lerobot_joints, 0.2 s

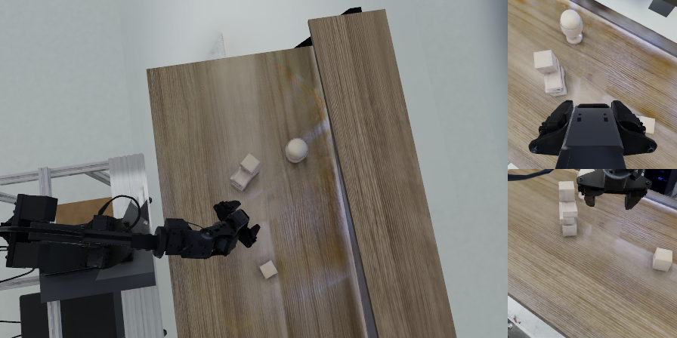R joints -12 -13 38 34 45 -65, 288 0 127, 44 27 -86, 52 -85 1, 50. Camera 293 -71 1045, 3 18 -98, 99 -15 0
{"j1.pos": -12.4, "j2.pos": -13.1, "j3.pos": 38.2, "j4.pos": 33.8, "j5.pos": 45.3, "j6.pos": -64.7, "grip.pos": 99}

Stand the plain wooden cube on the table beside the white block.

{"j1.pos": 2.6, "j2.pos": -13.5, "j3.pos": 35.2, "j4.pos": 29.2, "j5.pos": 44.4, "j6.pos": -54.4, "grip.pos": 99}
